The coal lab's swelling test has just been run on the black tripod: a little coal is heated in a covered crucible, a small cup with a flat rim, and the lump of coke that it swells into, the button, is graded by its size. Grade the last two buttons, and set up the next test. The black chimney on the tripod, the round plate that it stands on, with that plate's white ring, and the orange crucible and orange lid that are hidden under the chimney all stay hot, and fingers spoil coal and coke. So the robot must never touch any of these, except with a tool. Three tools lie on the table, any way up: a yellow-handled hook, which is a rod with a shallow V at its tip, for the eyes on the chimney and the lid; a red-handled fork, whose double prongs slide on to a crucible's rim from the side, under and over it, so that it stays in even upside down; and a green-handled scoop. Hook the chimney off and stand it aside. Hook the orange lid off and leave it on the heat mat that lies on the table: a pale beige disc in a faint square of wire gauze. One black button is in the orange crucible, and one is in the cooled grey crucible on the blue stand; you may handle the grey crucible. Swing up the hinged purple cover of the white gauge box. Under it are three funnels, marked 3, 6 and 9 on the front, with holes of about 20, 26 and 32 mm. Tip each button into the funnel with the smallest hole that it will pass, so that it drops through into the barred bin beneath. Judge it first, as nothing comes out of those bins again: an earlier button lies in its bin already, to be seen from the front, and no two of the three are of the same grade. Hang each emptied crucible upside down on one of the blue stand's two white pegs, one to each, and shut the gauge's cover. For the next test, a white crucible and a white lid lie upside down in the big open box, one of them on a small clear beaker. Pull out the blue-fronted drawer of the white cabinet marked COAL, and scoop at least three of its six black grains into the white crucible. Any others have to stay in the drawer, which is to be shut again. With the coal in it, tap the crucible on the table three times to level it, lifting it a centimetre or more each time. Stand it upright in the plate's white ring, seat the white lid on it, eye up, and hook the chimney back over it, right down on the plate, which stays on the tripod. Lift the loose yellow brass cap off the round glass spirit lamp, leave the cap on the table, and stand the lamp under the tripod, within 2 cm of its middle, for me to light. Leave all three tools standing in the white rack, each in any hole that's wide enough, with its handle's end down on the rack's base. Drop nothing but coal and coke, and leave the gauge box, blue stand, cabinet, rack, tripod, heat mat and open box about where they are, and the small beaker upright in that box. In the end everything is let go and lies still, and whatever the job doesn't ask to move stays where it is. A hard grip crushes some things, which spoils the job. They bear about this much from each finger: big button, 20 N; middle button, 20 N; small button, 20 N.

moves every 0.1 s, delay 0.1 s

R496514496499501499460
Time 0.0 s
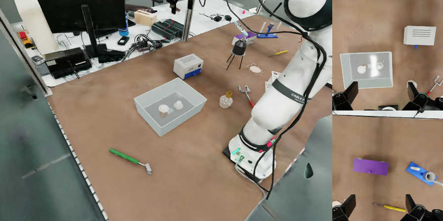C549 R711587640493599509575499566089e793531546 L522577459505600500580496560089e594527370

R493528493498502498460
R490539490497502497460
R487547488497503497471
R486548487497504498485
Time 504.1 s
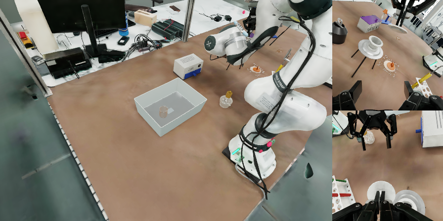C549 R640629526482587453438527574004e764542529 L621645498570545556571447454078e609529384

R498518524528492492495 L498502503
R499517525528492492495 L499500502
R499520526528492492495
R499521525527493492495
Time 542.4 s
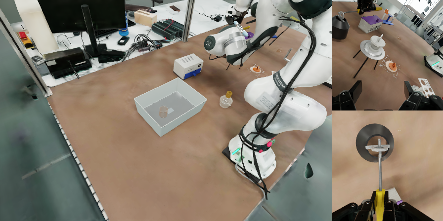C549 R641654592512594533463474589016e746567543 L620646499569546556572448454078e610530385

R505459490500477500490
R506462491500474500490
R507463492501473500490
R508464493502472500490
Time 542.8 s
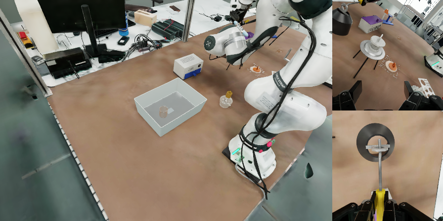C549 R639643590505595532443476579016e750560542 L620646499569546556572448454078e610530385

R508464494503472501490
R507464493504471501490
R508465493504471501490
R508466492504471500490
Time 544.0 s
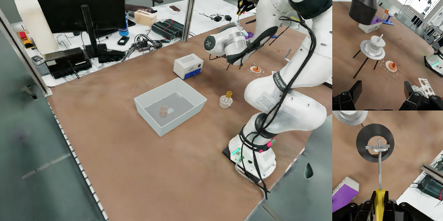C549 R636616585478594526404474512016e767543542 L620646499569546556572448454078e610530385

R503483481501483501490
R503490482501488501490
R503494483501490501490
R503495484501492501490
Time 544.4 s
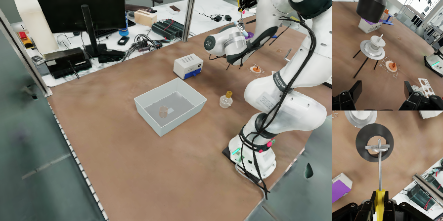C549 R634611581474594522403474495016e770541542 L620646499569546556572448454078e610530385

R504495486501492501490
R504494486500493501490
R505494489500494501490
R506495491501496501490
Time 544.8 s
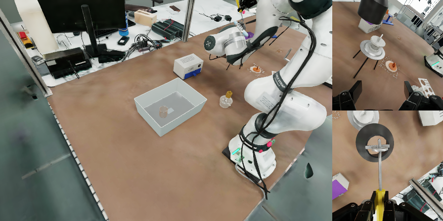C549 R633611578472594520404475488016e770541542 L620646499569546556572448454078e610530385

R506495493
R507496494
R507496494
R507496495
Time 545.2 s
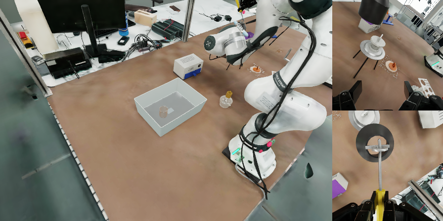C549 R633610578472594519404475486016e770541542 L620646499569546556572448454078e610530385

R507496495
R507496495
R507496495
R507496495
R507497495
R507498496
R505500498
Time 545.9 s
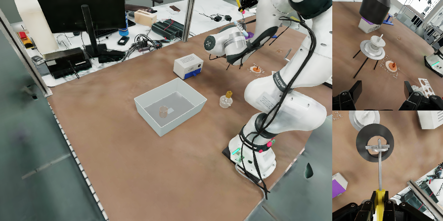C549 R634609576471594520405474485016e771539541 L620646499569546556572448454078e610530385

R503501500
R501501500
hold
hold
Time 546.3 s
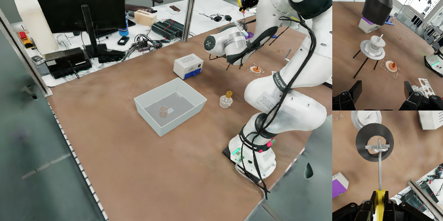C549 R635609576471594520405474485016e772539541 L620646499569546556572448454078e610530385

hold
R501501493
R503501487
R504501482
R506501479
R507500478
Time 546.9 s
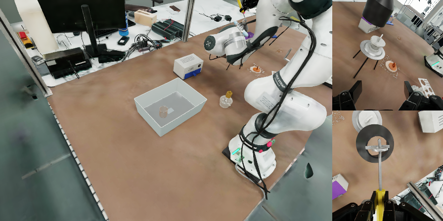C549 R635610572471594519405474483017e773538540 L620646499569546556572448454078e610530385

R507500478500503501490
R507500477500503501490
R507500477500504501490
R506501477500504501490
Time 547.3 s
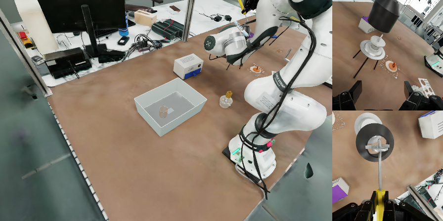C549 R637610567471594519405474483017e775536538 L620646499569546556572448454078e610530385

R506501478500503501490
R504504484500503500490
R503506489500503500490
R501509495500503501490
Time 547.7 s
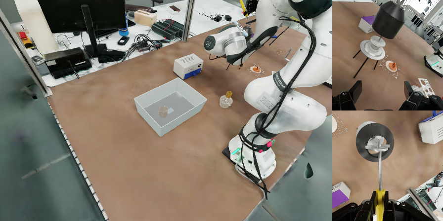C549 R639611561471594519405474483017e777535536 L620646499569546556572448454078e610530385

R499511497500503501490
R498513499500503501490
R498514500500504501490
R497515501500504501490
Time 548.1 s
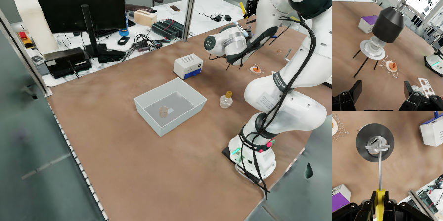C549 R640614559471594518405474483017e777535535 L620646499569546556572448454078e610530385

R497516503501504501490
R496517504501503501490
R495517504501503501490
R493518504502503501490
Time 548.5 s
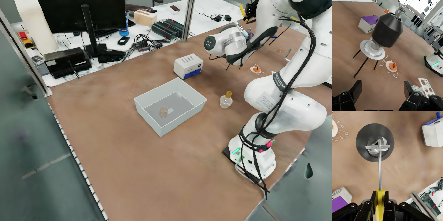C549 R641619559472594518405474484017e777535536 L620646499569546556572448454078e610530385

R493518504502503501490
R492514505502503501490
R492513505502502501490
R491512505502502501490
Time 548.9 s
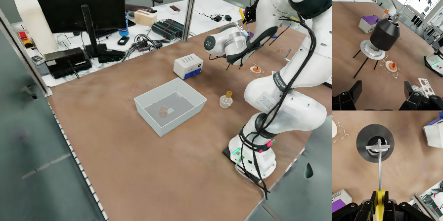C549 R641622559472594518405474484017e776535536 L620646499569546556572448454078e610530385

R491512505502503501490
R491513504502503501490
R491513504502503502490
R491513504502502502490
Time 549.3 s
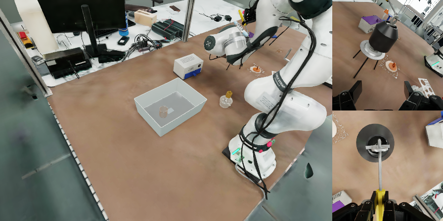C549 R641625559472594517405474484017e776536537 L620646499569546556572448454078e610530385

R492511504502502501490
R492508504502502501490
R492505504502503501490
R491503504503503501490
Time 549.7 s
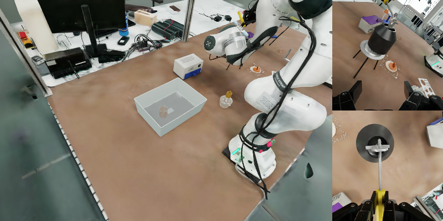C549 R641627559471594517405474484017e775536537 L620646499569546556572448454078e610530385

R491503504503503501490
R491503504502502501490
R492503503502502501490
R492503503502502501490
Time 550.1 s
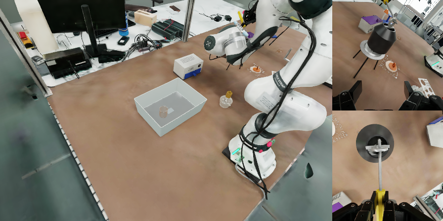C549 R641627559471594518405474484016e775536537 L620646499569546556572448454078e610530385

R492503503502502501490
R492503503502502501490
R492503503502502501490
R492503502
R492502501
R493501500
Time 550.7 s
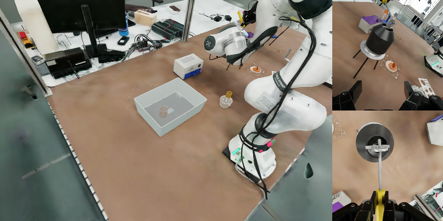C549 R640628560471594519405474485016e775536537 L620646499569546556572448454078e610530385

R495499501
R496498502
R497497502
R497497501
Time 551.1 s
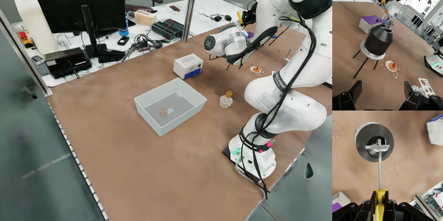C549 R639628560471594520405473485016e774537537 L620646499569546556572448454078e610530385

R498497501
R498498501
R498498501
R498498501
R498498501
R498498501
R498498501
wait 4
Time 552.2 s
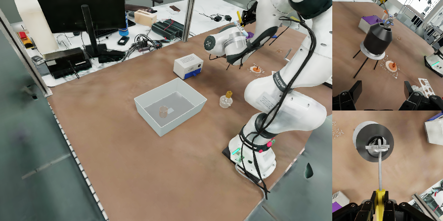C549 R638628560470593520405473485016e774537537 L620646499569546556572448454078e610530385

hold
hold
hold
hold
hold
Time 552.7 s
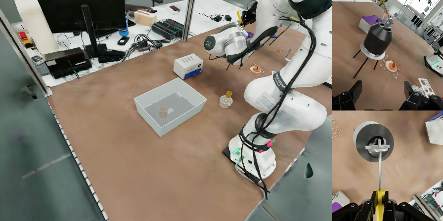C549 R638628560471594520405473486016e773537537 L620646499569546556572448454078e610530385

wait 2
R501503500
R501506499
R502508499
R502511499
R502511499
R502510499
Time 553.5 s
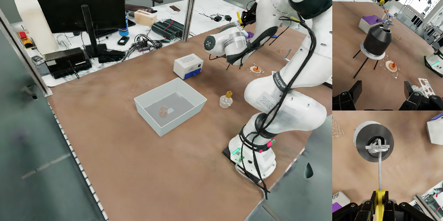C549 R639630560472594520404474485016e773538538 L620646499569546556572448454078e610530385

R502509499
R502508499
R501508499
R501508499
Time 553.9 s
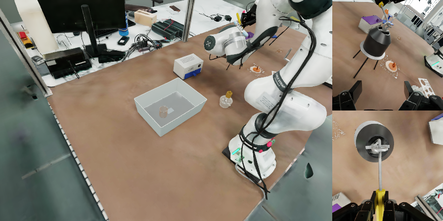C549 R639631560472594520404475486016e772538538 L620646499569546556572448454078e610530385

R501507499
R501506499
R502505499
R502505499
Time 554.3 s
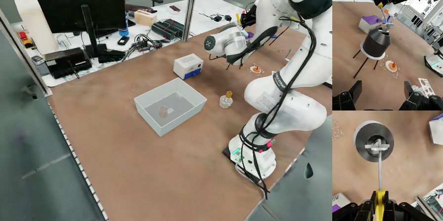C549 R639632560472594520404475486016e772538538 L620646499569546556572448454078e610530385

R502505499
R502505499
R502505499
R502505499
R503504499
R503502500
R502500500
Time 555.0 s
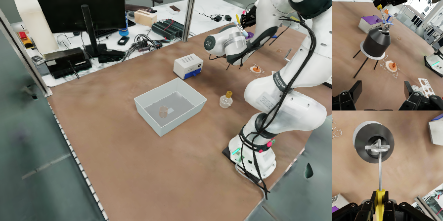C549 R639634560471594520405474485016e772538538 L620646499569546556572448454078e610530385

R502498500
R502497500
R502497500
R502497500
R502497500
R502497500
R502497500
R502498500
R501498501499500500490
R501500502498500499490
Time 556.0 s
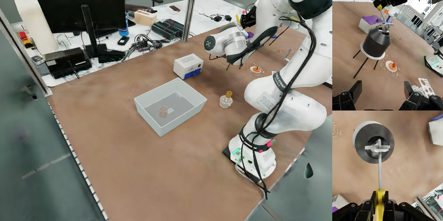C549 R639634560471594520405473485016e772538538 L620646499569546556572448454078e610530385

R501500502
hold
hold
hold
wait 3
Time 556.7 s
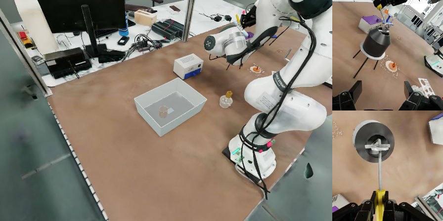C549 R639634560471594519405473486016e772538538 L620646499569546556572448454078e610530385

hold
hold
hold
R499500498
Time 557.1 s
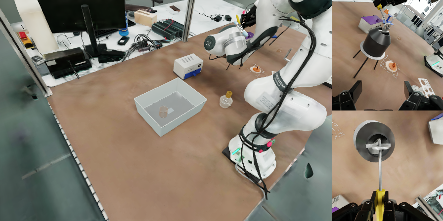C549 R639633560472594518404474486016e772538539 L620646499569546556572448454078e610530385

R499500498
hold
hold
hold
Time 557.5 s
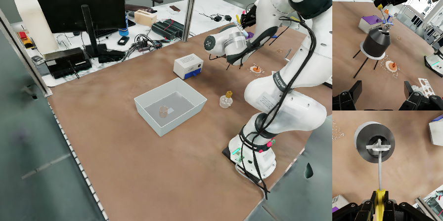C549 R639633560472594518404474486016e772538539 L620646499569546556572448454078e610530385

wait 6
R498502503 L513499493496506502500
R497503506 L527497487492512504500
R497503508 L538495481490517506500
R496503510 L543492481490519508500
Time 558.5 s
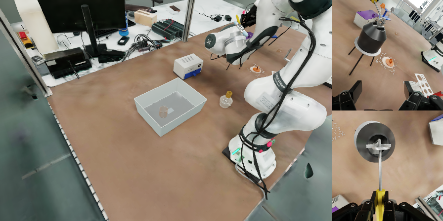C549 R639633561472594518404474486016e772538539 L624646496572549549569447451078e610529384

R496503510 L544493481491519510500
R496503510 L543494481492520512500
R496503510 L542496481494519514500
R496503510 L540497481496519515500
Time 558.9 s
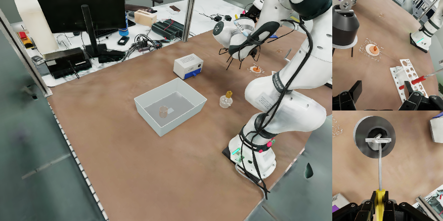C549 R638634564472594518404474486016e771539540 L639643488576560526561449439078e608527379

R495499512 L539497482498518516500
R494495514 L537497481499518517500
R494485515 L535497482501517517500
R495477516 L535497482502517518500
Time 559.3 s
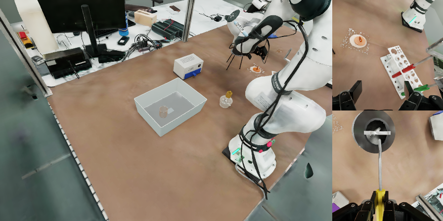C549 R638634567472594518404474486016e771540541 L649642482570570513556456429078e608526375

R503471505495500499490 L524498488501511513500
R511469493491501498490 L514500493500505508500
R521477478486501497490 L504503497499501504500
R530485469484502497490 L498506499499500503500
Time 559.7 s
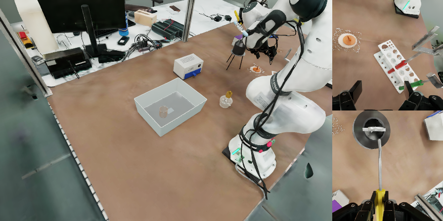C549 R638627568473596511404474488016e772539542 L657640479564577506551464422078e607526372

R531493469485502497490 L497506499498500503500
R536499468485502496490 L498507498498500503500
R539503467484502495490 L498506499498500503500
R537503471486502496490 L498506499498499502500
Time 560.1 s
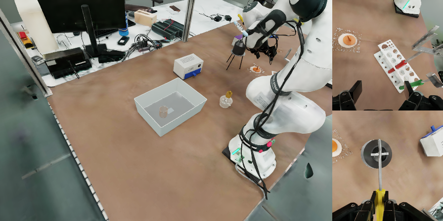C549 R644624555476596489403475495016e777536541 L657640479563577506551465421078e607526372

R538502471486501496490 L498506499
R539502469484501496490 L498506499
R535502475487501496490 L498506499
R536502475486501496490 L498506499
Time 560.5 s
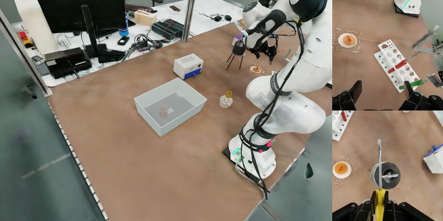C549 R651624546479594473403477498016e780534541 L657640478563577506551465421078e607526372

R538503472484501496490 L498506499
R533503478487501496490 L498506499
R535504477486500496490 L499505500
R536503473484500495490 L500504500
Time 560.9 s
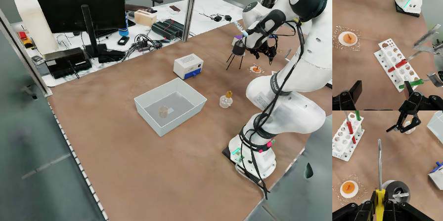C549 R658624537482588455402480500016e783533540 L656640478563578506552464422078e606526372

R530503479488500496490 L501503501
R532504479487500496490 L500503501
R533504475484499496490 L500502502
R537504470480498495490 L500502502
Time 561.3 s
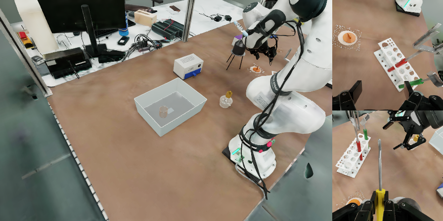C549 R665624527486577437401483501016e785532540 L657641478563578506552464423078e606526372

R539506469478498494490 L500502502
R539506468478498494490 L500502502
R537507468477498493490 L500502502
R535508467477497493490 L500502502
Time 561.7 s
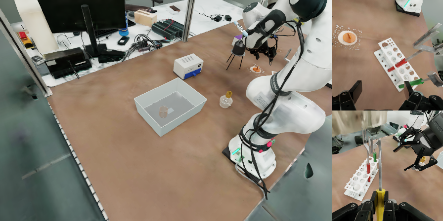C549 R673623517492561422401487500016e786532542 L657641478562578506552464423078e606526372

R533509467476497493490 L500502502
R531509467475496493490 L500502502
R530509467475496492490 L499502501
R530509467474495492490 L499501501
